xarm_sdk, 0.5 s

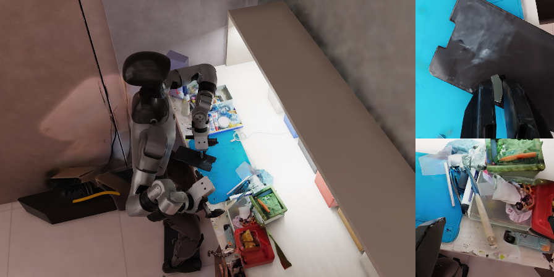R 172 -273 153, 74 32 -59, 39 -92 0, 81. L 149 3 17, -1 -33 -94, -100 4 -1, 7. Camera 101 -850 1196, 5 62 -78, 100 -8 0
right.set_servo_cartesian([172.4, -273.2, 152.7, -179.8, -53.9, 22.7])
right.set_gripper_position(850)
left.set_servo_cartesian([148.6, 3.0, 17.4, -179.6, -19.3, -92.6])
left.set_gripper_position(76)

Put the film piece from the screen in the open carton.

right.set_servo_cartesian([172.4, -273.3, 152.8, -179.9, -53.9, 22.8])
left.set_servo_cartesian([145.9, 15.7, 40.6, -180.5, -17.1, -91.9])
left.set_gripper_position(0)
